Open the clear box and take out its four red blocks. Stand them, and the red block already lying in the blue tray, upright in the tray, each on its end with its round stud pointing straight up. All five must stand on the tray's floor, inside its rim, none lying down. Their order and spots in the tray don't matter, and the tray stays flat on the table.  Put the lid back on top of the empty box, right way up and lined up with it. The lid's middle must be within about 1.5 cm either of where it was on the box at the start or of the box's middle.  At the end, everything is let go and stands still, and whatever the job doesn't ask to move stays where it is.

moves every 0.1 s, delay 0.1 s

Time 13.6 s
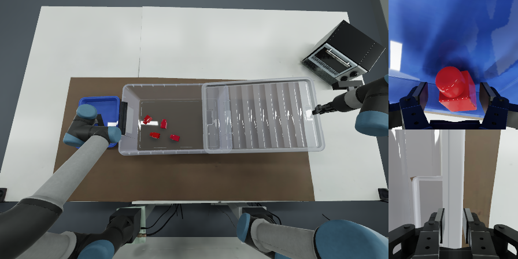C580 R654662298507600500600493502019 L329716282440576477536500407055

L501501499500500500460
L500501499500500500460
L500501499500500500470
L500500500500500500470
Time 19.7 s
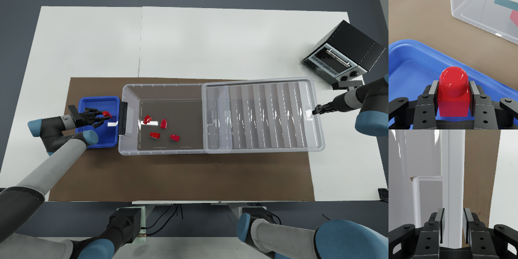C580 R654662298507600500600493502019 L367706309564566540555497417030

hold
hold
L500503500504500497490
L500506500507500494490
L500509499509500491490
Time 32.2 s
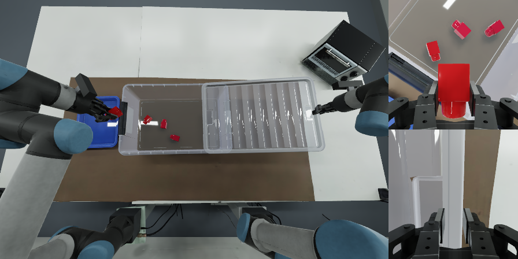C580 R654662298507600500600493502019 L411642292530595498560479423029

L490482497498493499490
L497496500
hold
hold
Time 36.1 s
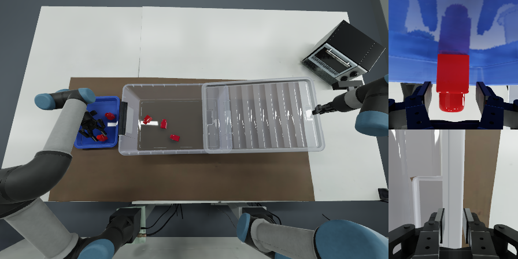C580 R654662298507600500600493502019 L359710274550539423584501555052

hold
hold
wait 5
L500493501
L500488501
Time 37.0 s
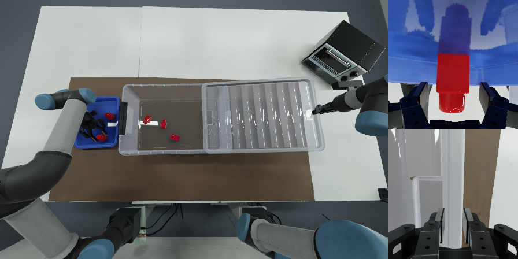C580 R654662298507600500600493502019 L359710273550539423584501555055

L500483501
L500483500
L500482500
L500482500
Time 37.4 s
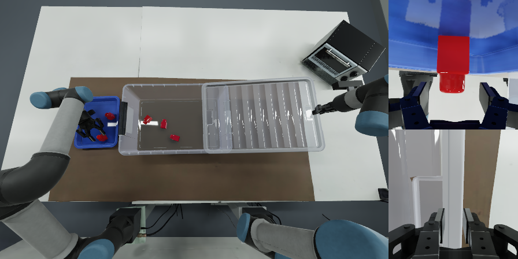C580 R654662298507600500600493502019 L359705273550539423584501555055

L500484501
L500490501
L500496501
hold
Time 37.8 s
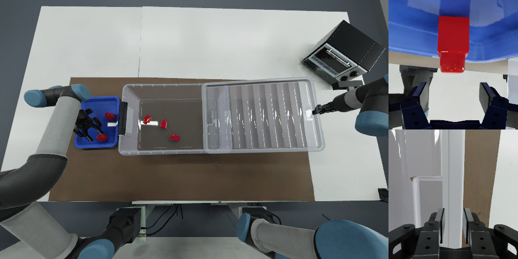C580 R654662298507600500600493502019 L359700273550539423584501555055

hold
L506493507505503500500
L524474523518511500500
L550446544535522500500
L576416559549532498500
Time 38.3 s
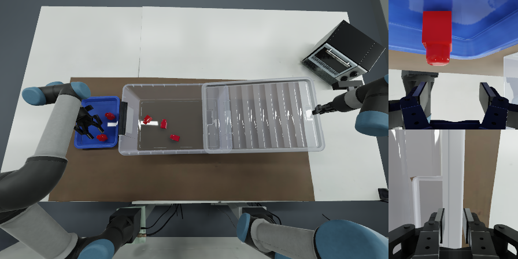C580 R654662298507600500600493502019 L365695279544549425588494548055

L596392561557539497500
L567424537538526497500
L570417527537526497500
L574408520538527496500
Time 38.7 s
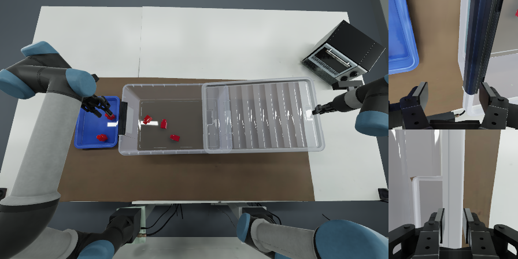C580 R654662298507600500600493502019 L393663297522586453597475500055

L565419515533524497500
L550435505525518497500
L532457501516511498500
L527465500513509498500
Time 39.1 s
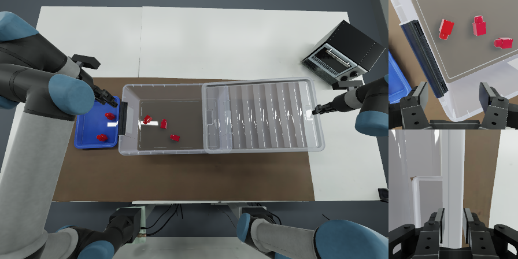C580 R654662298507600500600493502019 L415635301518597483591477465055

L506493500503502500500
L499503500
L499503500
L499503500
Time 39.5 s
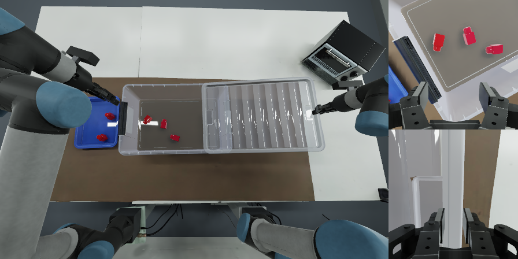C580 R654662298507600500600493502019 L419629301518598490589479459055

L499503501
L499502501
L500502501
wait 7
L502511503500501501500
L507539509500503506500
L514578515500506512500
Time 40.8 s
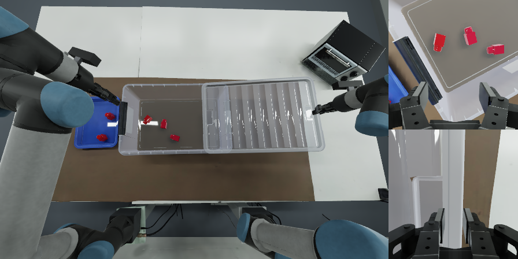C580 R654662298507600500600493502019 L419632302517598489589480458055

L519611516500509518500
L521628511501510521500
L519630502502511521500
L514617493502511520500
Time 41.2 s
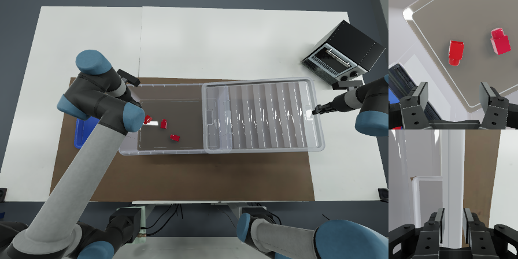C580 R654662298507600500600493502019 L426671307494599490586500449055

L509593489502509516500
L505559490502506511500
L502527494501503505500
L501507498
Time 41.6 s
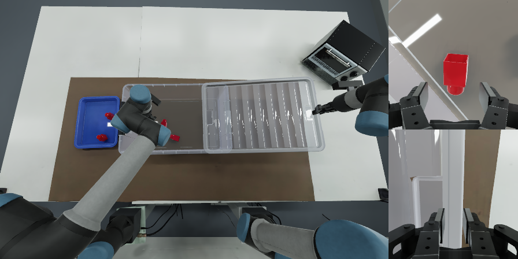C580 R654662298507600500600493502019 L429701304475597495579517441055

hold
hold
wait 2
L499506499
L498512499
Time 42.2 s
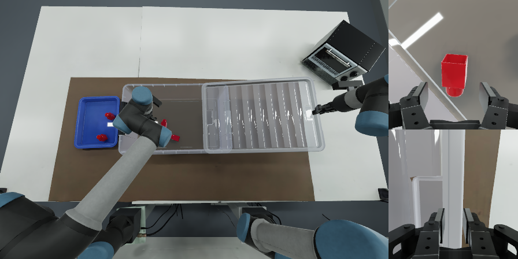C580 R654662298507600500600493502019 L429703303474596495578518440055

L497516498
L496516499
L495516498
L495517499
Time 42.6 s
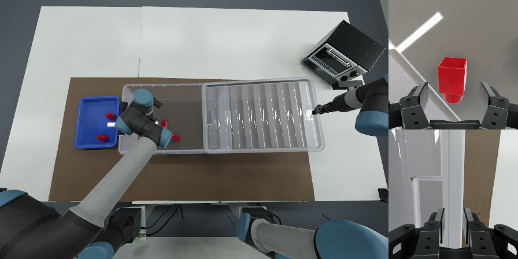C580 R654662298507600500600493502019 L428708303474596495578518440055

L496513498
L496510499
L496508499
L496507499
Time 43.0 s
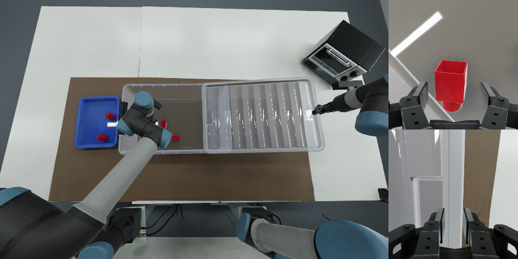C580 R654662298507600500600493502019 L427712303474597495578518440055

L497506499
L497503499
L497502500
L498501500500500499460
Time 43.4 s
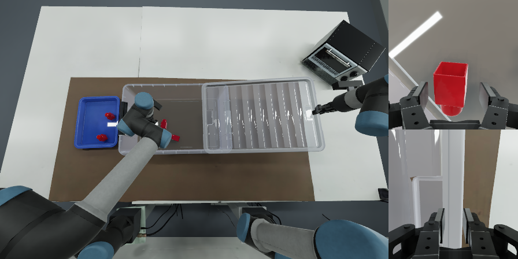C580 R654662298507600500600493502019 L427713303474596495578518440055

L498501500500500499460
L498501500500500500460
L498500500500500500461
L499500500500500500469
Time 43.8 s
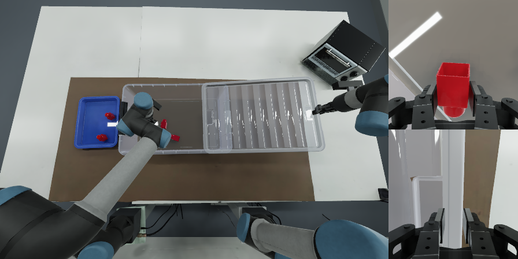C580 R654662298507600500600493502019 L426714303475597495578517440031

L500500500500500500469
L500499500500500500469
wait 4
L500496500
L500492500
L502492494500492500490
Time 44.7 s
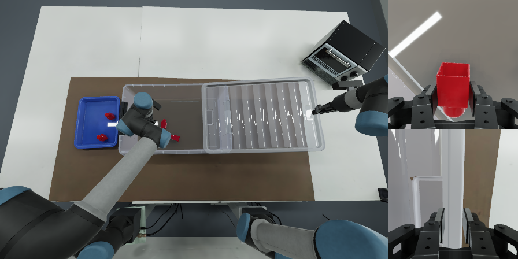C580 R654662298507600500600493502019 L426713302475597495578517440031

L503494490500485500490
L504496487500479500490
L504497487500480500490
L504496486501479500490
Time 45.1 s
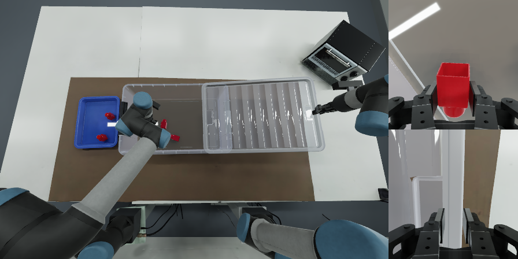C580 R654662298507600500600493502019 L426713299476596489588517455031

L504496486501479500490
L504496486501479499490
L504497486500480499490
L503497491501487500490
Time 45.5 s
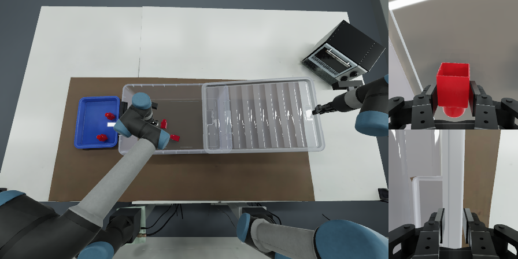C580 R654662298507600500600493502019 L428712293479596484596517479031

L502497492500488500490
L502497492501487500490
L502498491500486500490
L502498491501487500490
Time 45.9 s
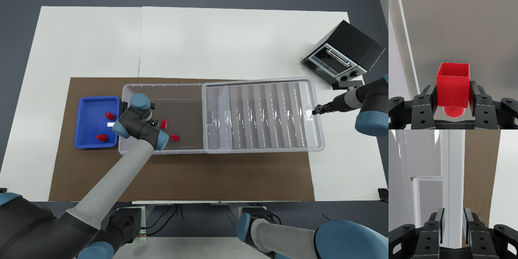C580 R654662298507600500600493502019 L428712290482596480598517496031

L502498492500488500490
L502497491501488499490
L502497495500491500490
L501497495501492500490
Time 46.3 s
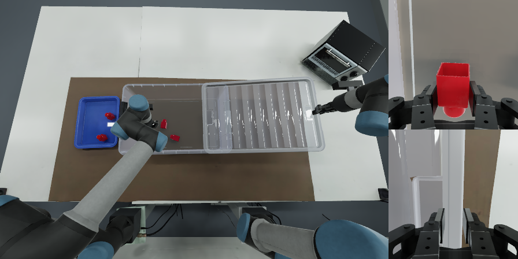C580 R654662298507600500600493502019 L429712287485596478598518511031

L501498496500492500490
L501499494501491499490
L502498495500492499490
L502498496501493500490
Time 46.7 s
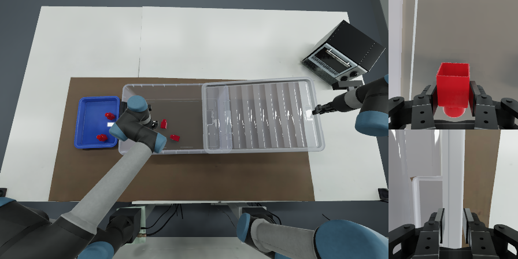C580 R654662298507600500600493502019 L430712285488596476596517521031

L501497498500495500490
L500499499
L500500500
L501501501
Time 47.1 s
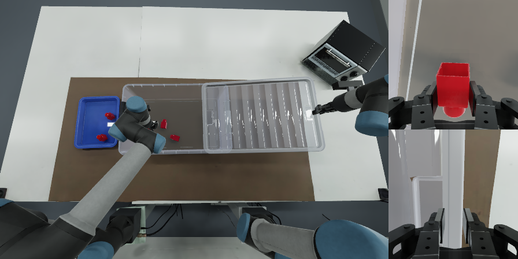C580 R654662298507600500600493502019 L430712284489596476595518526031

L501502501
hold
L500501500501500500524
L500500500500500500524
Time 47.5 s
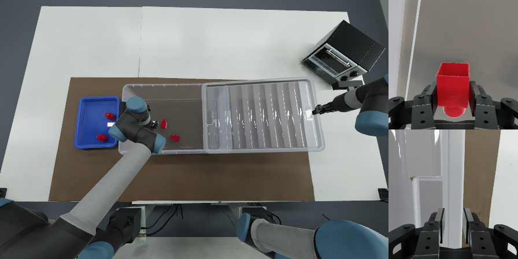C580 R654662298507600500600493502019 L430713284489596476595517526031

L500500500500500500524
L501499501500500500518
L500500500501500500506
hold
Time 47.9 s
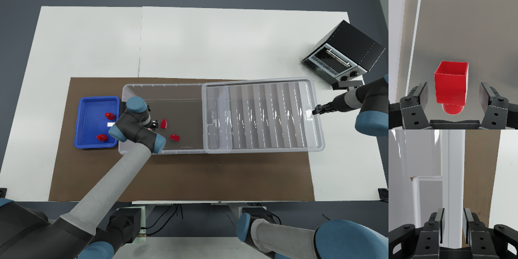C580 R654662298507600500600493502019 L430713284489596476595517526055

hold
hold
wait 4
L500499501507501500500
L500498501515501500500
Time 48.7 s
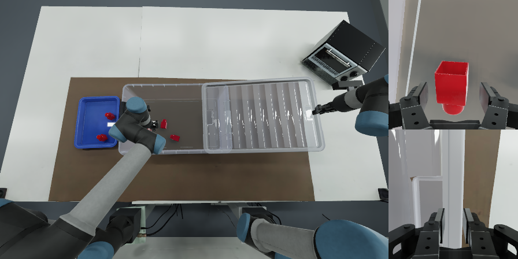C580 R654662298507600500600493502019 L430713284489597477595517526055

L500498500520502501500
L500498500521502501500
L500498500520502501500
L500498500520501500500
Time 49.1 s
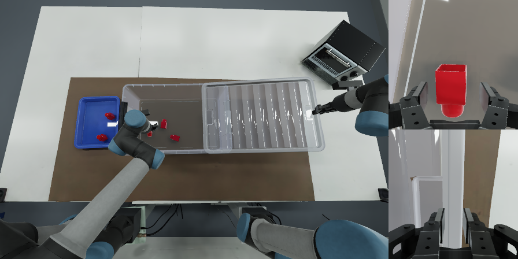C580 R654662298507600500600493502019 L430712284488599501596511527055

L500497500520501500500
L500498499520502500500
L499497499520502501500
L499498499520502501500
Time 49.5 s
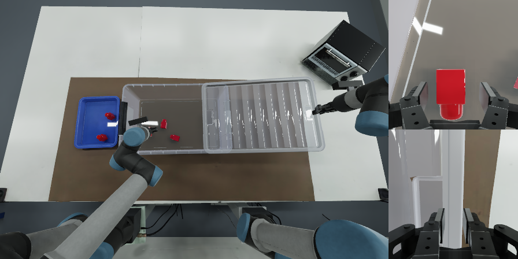C580 R654662298507600500600493502019 L430711284489596527596504527055

L499499500513501500500
L500500499506500500500
hold
hold
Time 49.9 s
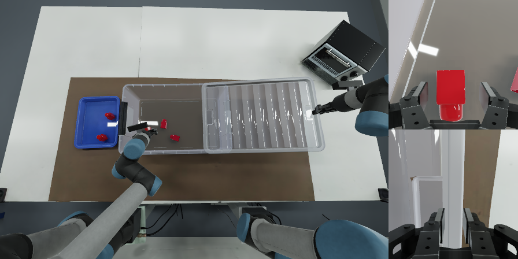C580 R654662298507600500600493502019 L430710284489591541596500527055

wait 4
L498503498
L497504496499498500500
L497507497
L498508498
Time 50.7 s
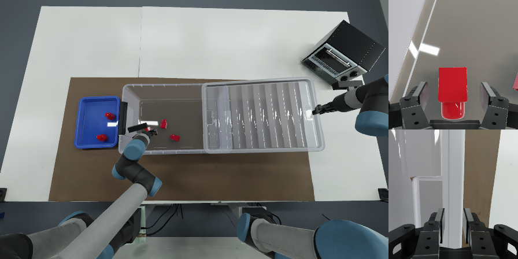C580 R654662298507600500600493502019 L429711283488591540596500528055

L499508500
L500506500
L500504500
L500503500
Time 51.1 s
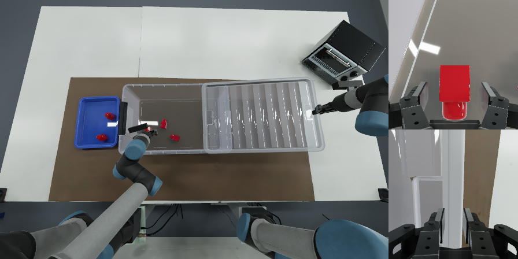C580 R654662298507600500600493502019 L429713283488591540596500528055

L500502500500500500460
L500502500500500500460
L500501500500500500460
L500501500500500500460
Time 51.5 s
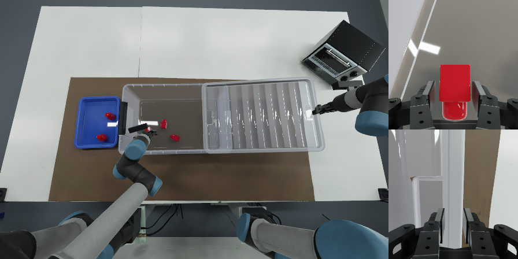C580 R654662298507600500600493502019 L429713283488591540596500528035

L500501500500500501470
L500501500500500501470
L500501500500500500470
hold
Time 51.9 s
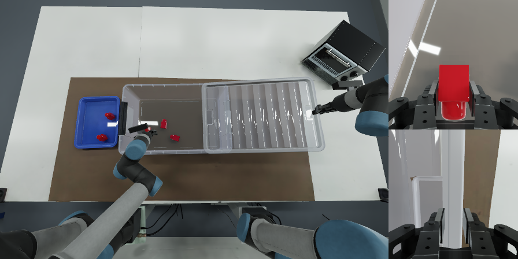C580 R654662298507600500600493502019 L429713283488591540596500528030

hold
hold
hold
L500495499
L500489499
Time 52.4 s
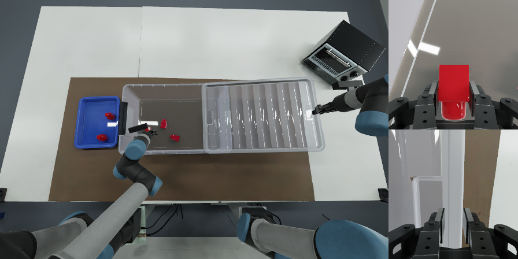C580 R654662298507600500600493502019 L429713283488591540596500528030

L500484500
L501482501
L501480502
L501485502
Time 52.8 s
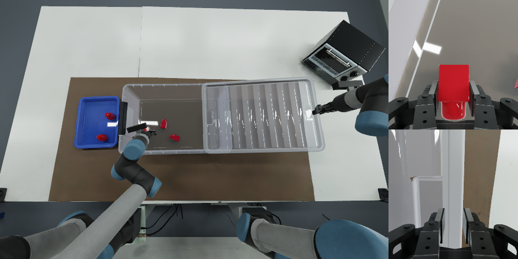C580 R654662298507600500600493502019 L429709283488591539596501528030

L501490502
L501495502
L501495502
L501496502
L501496502
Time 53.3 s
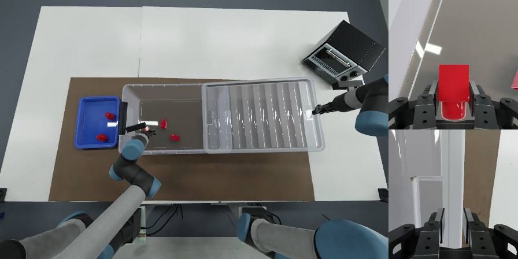C580 R654662298507600500600493502019 L429707283488591540596501528030

L501497501
L501498501
hold
hold
